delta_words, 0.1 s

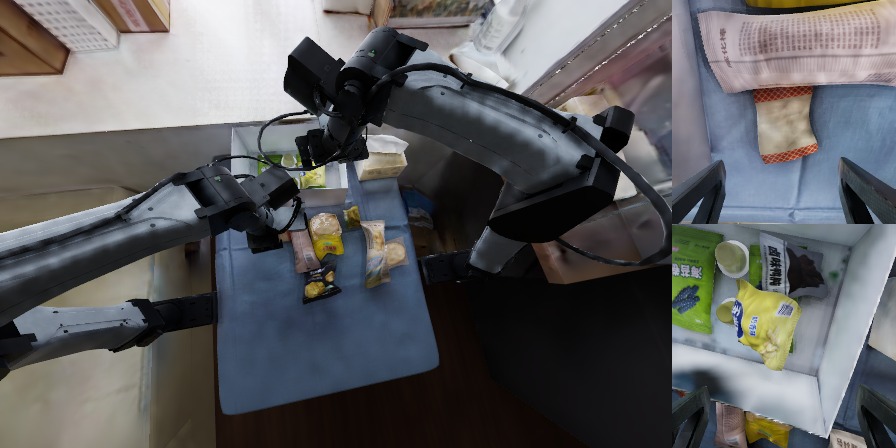R 4 407 241, -19 97 14, 94 13 32, 97. L -140 495 87, -1 100 0, 22 0 -98, 74. Camera 569, 6 98 21, 100 -6 0

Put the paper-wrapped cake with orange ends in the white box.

R right 44 up 30 near 5 tipaway 7 cw 4 tipleft 1 open 1 L down 27 near 1 ccw 1 close 1
